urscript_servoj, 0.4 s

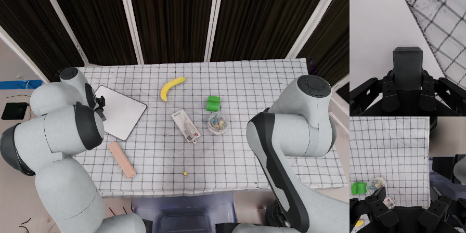R joints -1 -41 0 -152 0 112 44, 332 -256 328, 1 -1 -100, -100 0 -1, 85. L joints 18 32 4 -117 -4 149 124, 558 463 41, 1 0 -100, -57 82 0, 41. Camera 43 31 1077, 43 3 -90, 4 -100 -2
servoj([-0.0161, -0.7197, 0.0025, -2.6576, -0.0072, 1.9472, 0.7739]) # right
rq_move(0) # right
servoj([0.3064, 0.5531, 0.0617, -2.0386, -0.0656, 2.5948, 2.1579]) # left
rq_move(131) # left

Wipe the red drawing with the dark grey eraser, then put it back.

servoj([0.3018, 0.5393, 0.0656, -2.0265, -0.0605, 2.5639, 2.1513]) # left
rq_move(252) # left
